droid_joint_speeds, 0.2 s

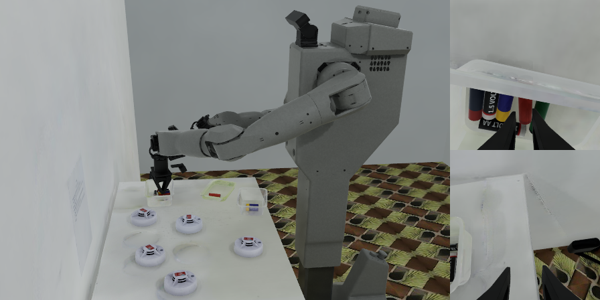R joints -7 -43 22 113 -80 -36 -51, 598 -278 116, 74 -3 -68, -13 -99 -9, 29. L joints 68 7 -90 -59 -24 -21 75, 641 -112 31, 0 1 -100, -26 97 0, 15. Torso joints -170. Base. Camera 575 1752 884, -10 -93 -34, -99 10 0

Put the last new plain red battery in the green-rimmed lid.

[0.00, 0.00, 0.00, 0.00, 0.00, 0.00, 0.00, 0.66, -0.12, -0.02, 0.10, 0.05, -0.09, -0.03, 0.01, 0.83, 0.000, 0.000, 0.000, 0.00]
